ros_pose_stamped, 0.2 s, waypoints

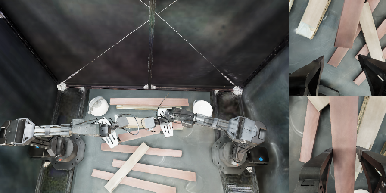R 115 -64 144, -8 24 -97, 97 26 -1, 41. L 59 174 200, 13 -22 -97, -86 -51 0, 62. Camera -190 11 1251, 41 1 -91, 3 -100 0
right_pose: {position: {x: 0.1149, y: -0.0641, z: 0.1438}, orientation: {x: -0.605, y: -0.786, z: -0.071, w: 0.103}}
right_gripper: {position: 0.0409}
left_pose: {position: {x: 0.0587, y: 0.1741, z: 0.2002}, orientation: {x: 0.862, y: -0.490, z: 0.112, w: 0.066}}
left_gripper: {position: 0.0623}

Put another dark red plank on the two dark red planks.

right_pose: {position: {x: 0.1469, y: -0.0530, z: 0.1466}, orientation: {x: -0.612, y: -0.780, z: -0.078, w: 0.103}}
right_gripper: {position: 0.0282}
left_pose: {position: {x: 0.0327, y: 0.1753, z: 0.1974}, orientation: {x: 0.863, y: -0.489, z: 0.114, w: 0.059}}
left_gripper: {position: 0.0628}
